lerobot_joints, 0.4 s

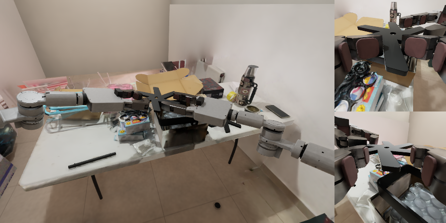R joints 157 -57 10 76 -7 18 -104, 742 -23 977, 51 86 -6, 86 -51 -2, 101. L joints -1 46 12 -83 18 -18 -107, 750 86 976, 55 -78 -29, -82 -57 -3, 5. Torso joints 121. Base. Camera 55 -1 1364, 83 -1 -55, 0 -100 2
{"right_j1.pos": 156.9, "right_j2.pos": -56.9, "right_j3.pos": 10.1, "right_j4.pos": 75.6, "right_j5.pos": -6.7, "right_j6.pos": 17.7, "right_j7.pos": -103.6, "right_grip.pos": 100, "left_j1.pos": -1.4, "left_j2.pos": 45.6, "left_j3.pos": 12.2, "left_j4.pos": -82.8, "left_j5.pos": 18.1, "left_j6.pos": -17.8, "left_j7.pos": -106.6, "left_grip.pos": 5, "t1.pos": 121.0, "forward.pos": 0.0, "left.pos": 0.0, "turn_left.pos": 0.0}

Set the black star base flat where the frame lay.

{"right_j1.pos": 155.7, "right_j2.pos": -57.1, "right_j3.pos": 12.4, "right_j4.pos": 75.1, "right_j5.pos": -11.8, "right_j6.pos": 18.7, "right_j7.pos": -99.9, "right_grip.pos": 100, "left_j1.pos": -1.4, "left_j2.pos": 45.6, "left_j3.pos": 12.2, "left_j4.pos": -82.8, "left_j5.pos": 18.1, "left_j6.pos": -17.8, "left_j7.pos": -106.6, "left_grip.pos": 0, "t1.pos": 121.0, "forward.pos": 0.0, "left.pos": 0.0, "turn_left.pos": 0.0}
